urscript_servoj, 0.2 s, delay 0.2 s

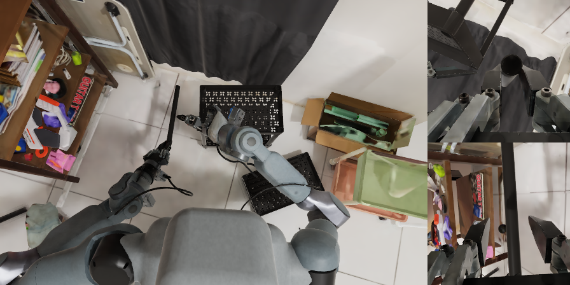R joints -42 66 -16 113 120 -17 50, 424 141 378, 36 74 -56, -11 -57 -82, 44. L joints 109 -26 -24 -139 103 2 31, 342 189 351, 76 -28 -58, 1 91 -42, 17. Camera 108 9 1445, 22 1 -98, 6 -100 0
servoj([-0.7363, 1.1602, -0.2744, 1.9635, 2.0905, -0.2987, 0.8669]) # right
rq_move(145) # right
servoj([1.9103, -0.4469, -0.4246, -2.4234, 1.7938, 0.0327, 0.5488]) # left
rq_move(212) # left

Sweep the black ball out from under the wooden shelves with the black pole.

servoj([-0.7332, 1.1703, -0.2842, 1.9433, 2.0720, -0.3068, 0.8484]) # right
rq_move(156) # right
servoj([1.9146, -0.4470, -0.4320, -2.4258, 1.7945, 0.0337, 0.5496]) # left
rq_move(255) # left
